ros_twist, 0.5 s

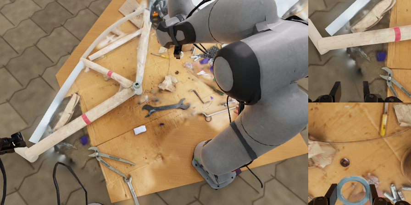R 518 -419 151, -6 -11 -99, 75 -66 3, 47. L 327 327 362, 17 0 -98, 0 -100 0, 33. Camera 57 -29 951, 32 -17 -93, -46 -89 0

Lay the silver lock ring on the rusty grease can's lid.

right_twist: {linear: {x: 0.075, y: -0.088, z: 0.000}, angular: {x: 0.00, y: 0.00, z: -0.08}}
right_gripper: {position: 0.007}
left_twist: {linear: {x: 0.000, y: 0.000, z: 0.000}, angular: {x: 0.00, y: 0.00, z: 0.00}}
left_gripper: {position: 0.033}
